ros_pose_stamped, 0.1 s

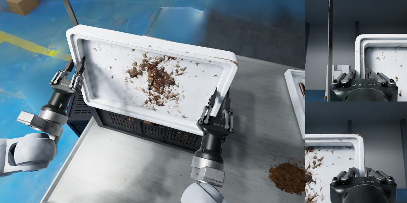R 531 -221 467, 96 2 27, 2 -100 0, 27. L 526 225 466, 96 2 28, 2 -100 0, 27. Camera 184 -133 869, 53 17 -83, 31 -95 0
right_pose: {position: {x: 0.5310, y: -0.2211, z: 0.4673}, orientation: {x: -0.602, y: -0.007, z: -0.798, w: 0.007}}
right_gripper: {position: 0.0267}
left_pose: {position: {x: 0.5257, y: 0.2246, z: 0.4660}, orientation: {x: -0.600, y: -0.006, z: -0.800, w: 0.006}}
left_gripper: {position: 0.0267}

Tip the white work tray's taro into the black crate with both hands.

right_pose: {position: {x: 0.5266, y: -0.2224, z: 0.4637}, orientation: {x: -0.660, y: -0.005, z: -0.751, w: 0.007}}
right_gripper: {position: 0.0000}
left_pose: {position: {x: 0.5191, y: 0.2233, z: 0.4602}, orientation: {x: -0.658, y: -0.006, z: -0.753, w: 0.006}}
left_gripper: {position: 0.0000}
